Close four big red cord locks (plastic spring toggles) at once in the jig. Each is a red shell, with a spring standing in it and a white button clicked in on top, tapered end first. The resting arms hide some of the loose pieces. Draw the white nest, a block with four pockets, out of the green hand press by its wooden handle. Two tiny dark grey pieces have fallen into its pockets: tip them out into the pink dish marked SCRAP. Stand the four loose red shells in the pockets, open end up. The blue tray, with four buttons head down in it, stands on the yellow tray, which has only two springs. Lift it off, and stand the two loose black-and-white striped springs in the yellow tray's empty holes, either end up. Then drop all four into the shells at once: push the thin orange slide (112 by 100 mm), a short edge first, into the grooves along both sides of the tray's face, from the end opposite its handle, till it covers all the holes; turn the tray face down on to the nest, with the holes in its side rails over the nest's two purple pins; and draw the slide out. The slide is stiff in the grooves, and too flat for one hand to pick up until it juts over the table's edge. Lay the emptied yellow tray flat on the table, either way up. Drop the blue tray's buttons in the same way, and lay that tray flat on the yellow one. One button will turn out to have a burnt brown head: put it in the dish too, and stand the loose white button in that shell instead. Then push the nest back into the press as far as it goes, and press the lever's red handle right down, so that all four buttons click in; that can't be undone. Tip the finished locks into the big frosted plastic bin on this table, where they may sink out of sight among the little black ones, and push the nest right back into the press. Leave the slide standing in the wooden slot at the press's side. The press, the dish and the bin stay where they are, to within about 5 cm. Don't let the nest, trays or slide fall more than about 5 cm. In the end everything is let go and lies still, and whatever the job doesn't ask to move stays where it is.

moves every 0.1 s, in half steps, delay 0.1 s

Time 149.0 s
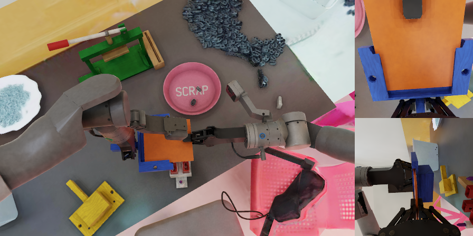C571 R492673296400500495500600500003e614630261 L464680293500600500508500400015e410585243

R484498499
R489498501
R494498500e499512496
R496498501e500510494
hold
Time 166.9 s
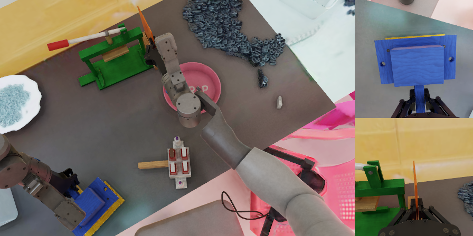C571 R472688375460515590591500540003e556674259 L424696268513599489433500426015e381596211

R501538503496498499498 L499526496
R498532499 L499522496
R500526500 L499518497
R498522499 L499514497
R499518497 L501508498e496514499
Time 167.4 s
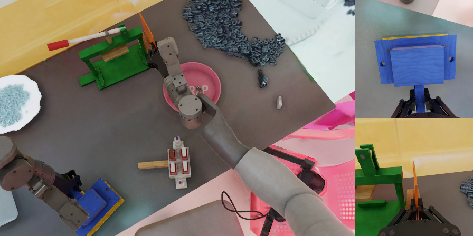C571 R472695376459516590591501541003e556675259 L424701267513598488433500426015e381598212

R502516494 L501504498e495512496
R503516492
R503514492
R503514491 L498500499502500501522
R504518489 L498500499502500501522
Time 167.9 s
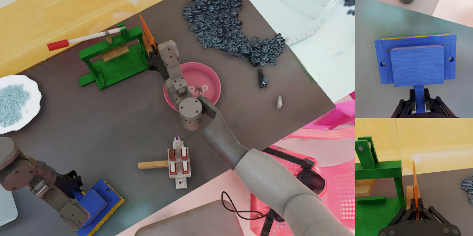C571 R472697375459516590591501541003e555675258 L424702267512599489433500426017e381599212

R503520491 L503498499500502500518
R503518492499500497528
R502516494499500497528
R502512494498500499522
R499506496500500500506
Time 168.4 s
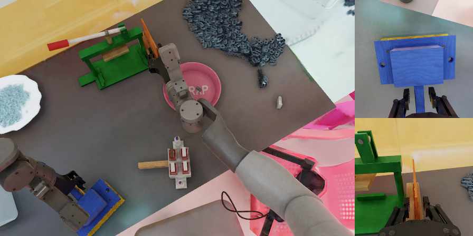C571 R473698374459516590591500541027e556675258 L424702267512599489432500426035e381599212

R499506496
R501504498
R501504498
R499504497
R499504497
R499504497
R501504498
R501504498
R501504498
R501504498
R501504498
hold
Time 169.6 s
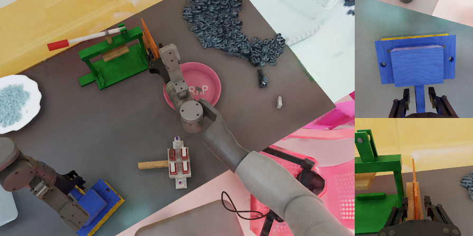C571 R473699374459516590591500541030e557676257 L424702267512599489432500427035e381599212

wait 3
R507486481 L497478501
R514472465 L497456503
R525464453497502501500 L511454518506508506486
R534464450 L527462531511518512486
R548480453494508506496 L541472533511522512490
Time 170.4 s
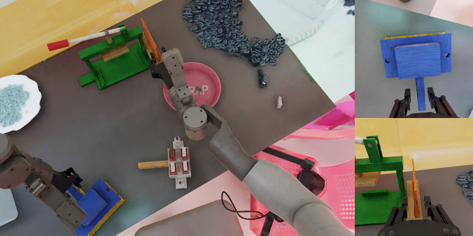C571 R477693366460517590592501540030e563677251 L426694270508599490428499431024e383595213

R561498460489512507500 L546480533511522510500
R566506462487514506500 L548486532511522510500e536466549
R542502476492508504500 L531492519506514506500e529468533
R540504476494506504500 L534492518506512506500
R556506473494510504500 L548492525508516507500
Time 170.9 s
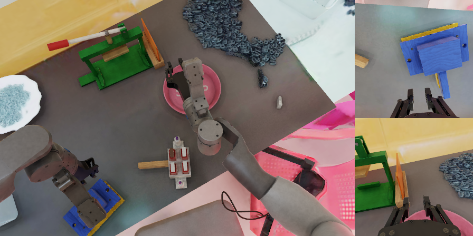C571 R490693358467522592594508532027e571679241 L436691276499600497419498442021e389589223

R569510467492512504500e525504445 L564488530510522508500
R541506478495508502500e511504462 L540494518507512505500
R541506478495508502500 L543496517506512502500e536478531
R554506472493510502500 L555496523507516505500e548474540
R569510467494512500500 L564492530510520508500
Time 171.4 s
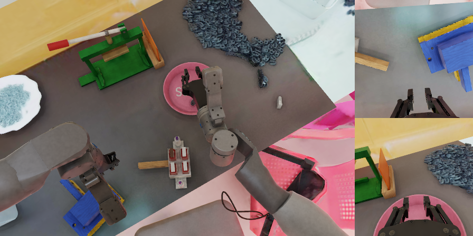C571 R502695352474526593596511524027e576679233 L448689281495600503412497453021e397585231

R543506479496506501500 L540496520508512503500
R543506481496506501500 L543498517506512500500
R555504475496508501500 L555498519508516503500e545486530
R569510467494512500500 L570498524509520503500e557484537
R543506479496508499500e512494466 L540496518508512503500
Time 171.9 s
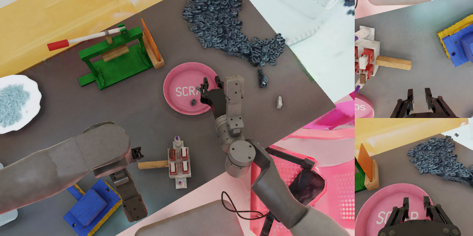C571 R517697345482530594598512515027e583677223 L463688286493599511405497468021e408582240

R543506481498506499500 L543498517508512501500
R555508475496508501500 L557500518511516499500
R568512469494510498500 L574500519511520499500
R543506481496508499500 L545502511504512499500
R543506481498508499500 L542502508504514499500
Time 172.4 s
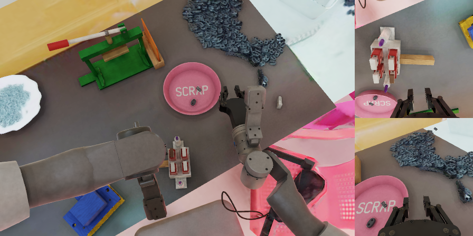C571 R529700339489534594599511508027e589674214 L475688290494598519402498480021e417581245

R555506475496510499500 L552504509509518499500
R569512467495510496500 L564506510510520497500
R543506479497506497500 L539506505505512498500
R543508481497506497500e507486468 L518502502503506499500
R557508477497510497500e509484463 L511502504e494518506
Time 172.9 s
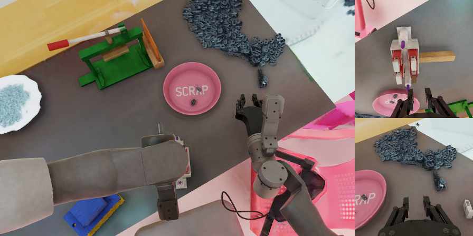C571 R540701334495536593600509501027e593670208 L485688291497597525400500491021e422582249

R568512469496512494500 L512502502503504499500e493522508
R543506479497508497500 L510502501
R536506483497506497500 L504500499
R539504486499506496500
R541506485498508495500
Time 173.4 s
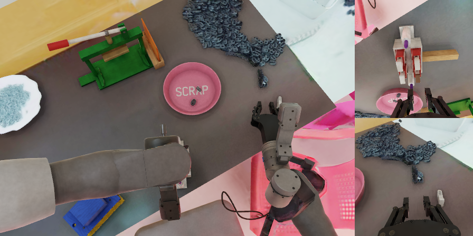C571 R553704328504538592600505493027e595666201 L486689291498597526400500493021e422584249

R534504486498506495500
R525502490499504497500
R520502490499504497500
R517500493
R510498497 Le493510502
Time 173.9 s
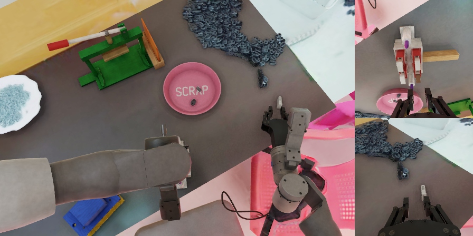C571 R560705325509540591599502489027e597663198 L486689291498597526400500493021e421585249

R510500497501502498500 Le493512502
R512500496
R515502494499504497500
R514502496
R507500498
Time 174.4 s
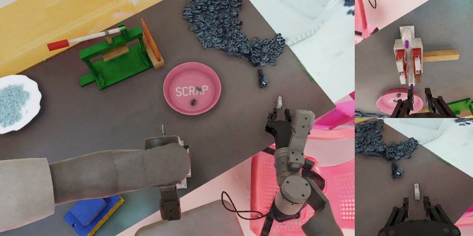C571 R563705324512540591599500487027e597663197 L486689291498597526400500493021e421586250

hold
hold
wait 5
R500508513 L499516502
R500516523 L497530501
R501512522 L496526499
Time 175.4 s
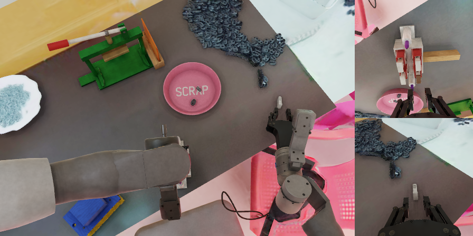C571 R563707326512540591599500487027e597663198 L486691292499597526400500493021e421587250

R500512517 L497522501
R500514517 L501522504
R500514517 L499522504e495526507
R501512515 L499518504e494526506
R501510511 L501514503
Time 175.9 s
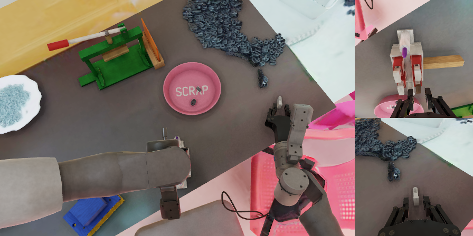C571 R564709330512540591599500487027e596665201 L486696292498597526400500494021e421591252

R501510511 L501514503
R500510513 L501514504
R500510513 L499514502
R499504508501500498474 L499508502500502500478
R499502504501500498474 L499504502500502500478e496510501
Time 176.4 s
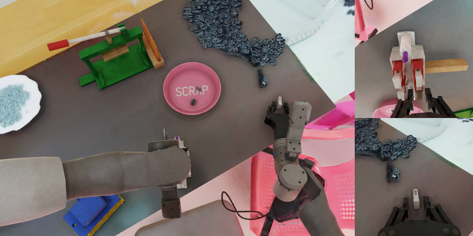C571 R564712332512540591599500487016e595667203 L486699292499597526400500494012e421594253

R499500502500500500484 L499502502500500500488e496508501
R502500501500500500492 L500502500500498500492
R502500501500500500492 L499500502500500500492
R502502501500500500492 L500500500500500500492
R500502500
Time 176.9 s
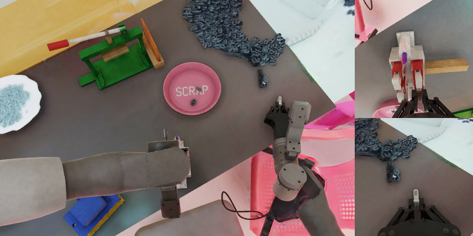C571 R564712332512539591599500487009e595667203 L486699292499597526400500494008e420594253

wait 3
L500490500
L500480500
L499464502
L499454502
L503454528507514498492
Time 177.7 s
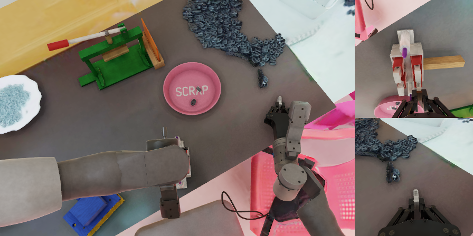C571 R564712332512539591599500487009e595667203 L486693292499597526400500494008e419592252

L506458555512528496492
L505470572512528496492
L505482578511522498492
L504490573511520499492
L505502572509518499492e501530511
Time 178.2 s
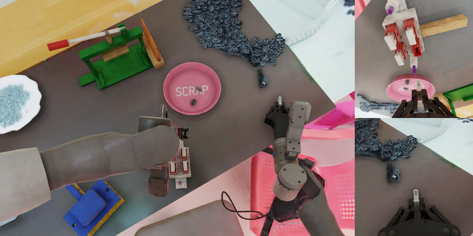C571 R564712332512539591599500487009e595667203 L488687308508594534402502518008e418591251

L505510572507518498492e502540513
L509514571506518496492
L509518571508518496492
L505524570507516498492
L502528566506516500492
